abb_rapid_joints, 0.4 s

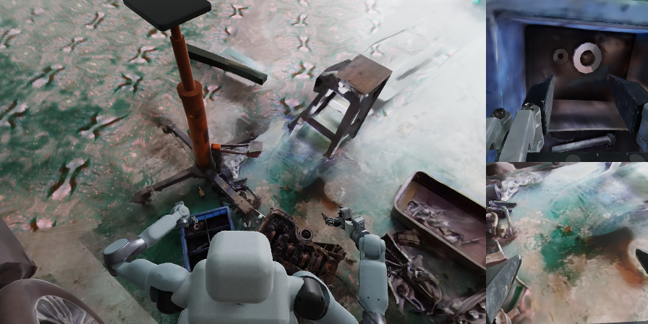R joints -101 43 69 106 35 -29 -40, 428 -456 396, 76 29 -58, 38 -93 3, 101. L joints 28 -37 39 -83 -124 26 -47, 424 310 92, 15 -4 -99, 38 -92 9, 48. Camera -86 -3 1631, 54 1 -84, 3 -100 1
T_ROB_R: MoveAbsJ [-100.8,42.7,69.2,106.3,35.1,-28.9,-40.1], vmax, fine, tool0;
T_ROB_R: g_MoveTo 101.4;
T_ROB_L: MoveAbsJ [28.4,-36.7,39.0,-83.4,-124.1,26.4,-47.3], vmax, fine, tool0;
T_ROB_L: g_MoveTo 47.8;

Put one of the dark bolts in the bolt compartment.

T_ROB_L: MoveAbsJ [28.9,-21.6,34.9,-95.5,-134.8,24.1,-52.5], vmax, fine, tool0;
T_ROB_L: g_MoveTo 39.7;
